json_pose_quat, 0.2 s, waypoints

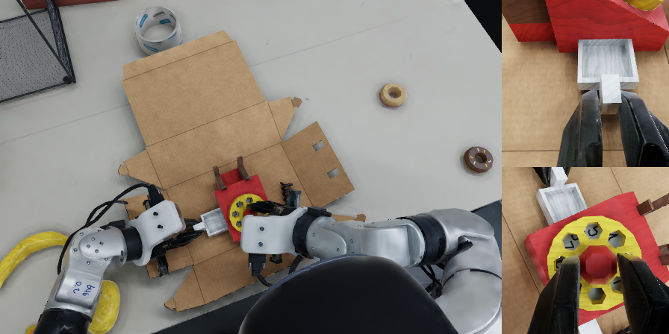R 240 -14 58, 60 49 -63, 80 -40 45, 21. L 261 72 20, 3 -83 -56, -100 -4 0, 10. Camera 94 45 674, 34 -13 -93, -36 -93 0
{"right": {"position": [0.240, -0.014, 0.058], "rotation": [0.015, -0.719, -0.547, -0.429], "gripper": 0.021}, "left": {"position": [0.261, 0.072, 0.020], "rotation": [0.324, 0.637, -0.613, 0.338], "gripper": 0.010}}

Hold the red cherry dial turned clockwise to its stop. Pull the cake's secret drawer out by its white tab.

{"right": {"position": [0.239, -0.014, 0.057], "rotation": [0.014, -0.720, -0.547, -0.427], "gripper": 0.038}, "left": {"position": [0.261, 0.074, 0.019], "rotation": [0.322, 0.638, -0.612, 0.337], "gripper": 0.042}}
